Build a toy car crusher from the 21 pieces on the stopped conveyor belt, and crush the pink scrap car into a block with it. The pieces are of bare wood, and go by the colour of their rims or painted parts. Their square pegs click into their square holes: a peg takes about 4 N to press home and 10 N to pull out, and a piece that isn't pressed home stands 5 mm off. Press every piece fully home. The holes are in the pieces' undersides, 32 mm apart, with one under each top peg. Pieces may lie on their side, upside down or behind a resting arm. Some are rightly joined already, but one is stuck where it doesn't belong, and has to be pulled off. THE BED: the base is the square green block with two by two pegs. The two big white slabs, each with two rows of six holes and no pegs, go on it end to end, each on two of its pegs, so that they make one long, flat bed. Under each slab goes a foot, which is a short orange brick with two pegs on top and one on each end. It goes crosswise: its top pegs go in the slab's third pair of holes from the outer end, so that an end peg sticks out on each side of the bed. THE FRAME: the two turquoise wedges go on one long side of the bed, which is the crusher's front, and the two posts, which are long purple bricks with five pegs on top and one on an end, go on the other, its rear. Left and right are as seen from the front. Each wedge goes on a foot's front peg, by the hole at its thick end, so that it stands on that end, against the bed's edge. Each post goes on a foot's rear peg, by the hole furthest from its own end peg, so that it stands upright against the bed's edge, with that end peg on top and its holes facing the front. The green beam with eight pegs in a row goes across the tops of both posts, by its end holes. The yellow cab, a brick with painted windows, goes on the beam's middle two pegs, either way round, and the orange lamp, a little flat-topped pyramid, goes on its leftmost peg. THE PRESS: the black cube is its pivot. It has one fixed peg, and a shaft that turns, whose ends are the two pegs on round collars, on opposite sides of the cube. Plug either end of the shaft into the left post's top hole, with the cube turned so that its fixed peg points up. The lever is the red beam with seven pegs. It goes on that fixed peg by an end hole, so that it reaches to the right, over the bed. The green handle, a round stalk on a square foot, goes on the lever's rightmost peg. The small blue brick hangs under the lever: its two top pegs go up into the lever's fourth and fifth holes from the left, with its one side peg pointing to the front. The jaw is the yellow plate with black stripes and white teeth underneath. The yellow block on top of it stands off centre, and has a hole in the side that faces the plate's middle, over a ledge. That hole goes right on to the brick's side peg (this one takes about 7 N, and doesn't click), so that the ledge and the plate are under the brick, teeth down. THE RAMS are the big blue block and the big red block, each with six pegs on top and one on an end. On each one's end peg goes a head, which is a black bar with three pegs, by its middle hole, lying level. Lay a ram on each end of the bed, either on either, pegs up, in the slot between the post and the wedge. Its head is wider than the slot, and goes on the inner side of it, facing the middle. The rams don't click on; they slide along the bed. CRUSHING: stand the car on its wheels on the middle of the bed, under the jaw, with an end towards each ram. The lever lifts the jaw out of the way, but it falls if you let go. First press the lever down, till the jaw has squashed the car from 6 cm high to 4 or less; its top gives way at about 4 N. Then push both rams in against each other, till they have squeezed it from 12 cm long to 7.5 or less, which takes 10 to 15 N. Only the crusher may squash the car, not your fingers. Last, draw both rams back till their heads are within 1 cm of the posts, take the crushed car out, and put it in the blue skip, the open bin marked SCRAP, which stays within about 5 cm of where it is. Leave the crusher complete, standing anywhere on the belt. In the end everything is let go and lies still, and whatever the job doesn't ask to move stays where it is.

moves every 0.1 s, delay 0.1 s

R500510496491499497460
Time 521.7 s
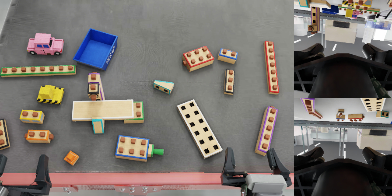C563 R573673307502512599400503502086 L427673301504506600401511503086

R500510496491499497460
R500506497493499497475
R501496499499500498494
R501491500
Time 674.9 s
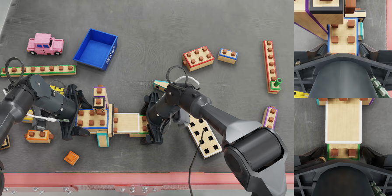C563 R504711333461592497497502600084 L462698332546589502502502400063

L500500497499500500519
L500500497499500500516
L500500497
L500501497
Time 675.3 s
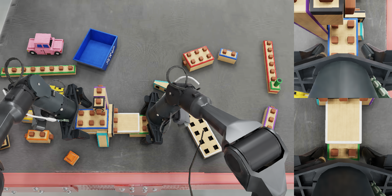C563 R504711333461592497497502600084 L462697332546589503502502400081

L500501498
L500501498
L500501498
L500501498
L500501498
L500501498
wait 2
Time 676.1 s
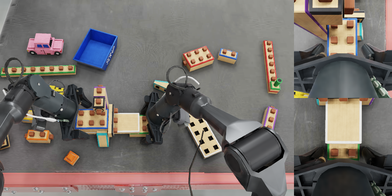C563 R504711333461592497497502600084 L462697332546589502502501400081

hold
R503492499 L499495500501500500470
R505483499 L499490501503500501470
R509471500502499501500 L499486501505500501483
R512460501503498501500 L499483502506501501489
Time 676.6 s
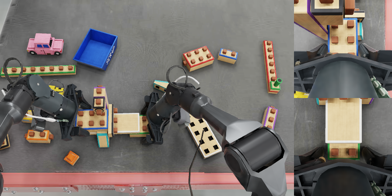C563 R505711333462592496497503600084 L461696332546589503502502400063

R515458506510492502500 L498479503508501501489
R515459511516487502500 L497476504509501502489
R517466511519483502500 L496475504510501503490
R519471509519481501500 L495474505511501503490
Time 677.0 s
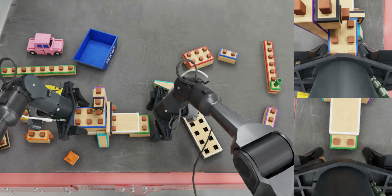C563 R511703335462592500486495599084 L460690331544589508502509400063

R520475508520481500500 L493473507512500505490
R520476507520481499500 L490473508512500507490
R519476508521481498500 L489470509513499507490
R519476509521481498500 L489466511515499507490
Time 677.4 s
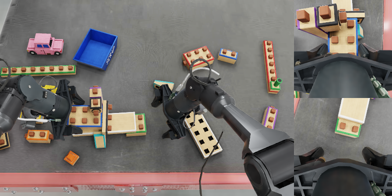C563 R518701336462592505465481592084 L457685330538592514500515401063

R520477509521481497500 L488469511514498508490
R521478508521481497500 L487473512513498509490
R521479508520481496500 L485476513513497509490
R520479508520481495500 L484477513513497509490
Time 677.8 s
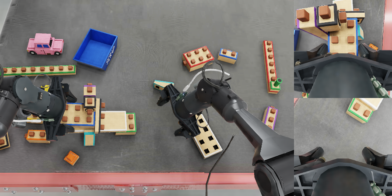C563 R525699337462592511446468578084 L452680329528594519499520402063

R520479508521481494500 L483481513511497510490
R520479507521481494500 L482485512510497511490
R521480507521482493500 L480489513509497512490
R521480507520482493500 L479490513509497513490
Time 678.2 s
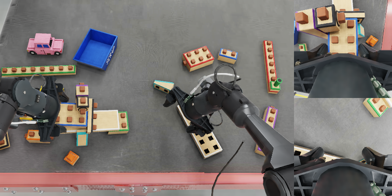C563 R531697338464592517431461561084 L447679329519596521500522402063

R520481507520482492500 L479494512508498513490
R520481507520482492500 L479498511507498513490
R520481507520482491500 L479502510506498513490
R521481507520482490500 L478503510505498513490
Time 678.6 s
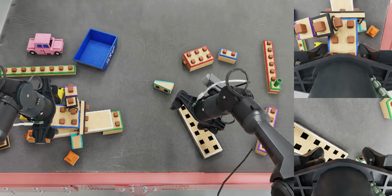C563 R537695338466591523418459539084 L442680328507598521500521402063

R521482506519482490500 L479506509504499513490
R521483506519482489500 L479509509502500514490
R520483505519482488500 L477513508500501515490
R520483505519482488500 L475516507499501516490
